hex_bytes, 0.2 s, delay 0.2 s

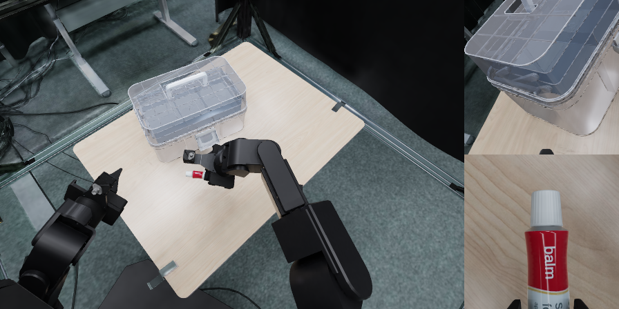R -62 654 319, -49 85 16, 8 -14 99, 25. L -239 509 249, 23 32 92, 80 47 -37, 0. Camera 744, 0 86 50, 100 0 0

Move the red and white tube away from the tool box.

89A75E8D97C17FC88ECDB800800800800800800FFF
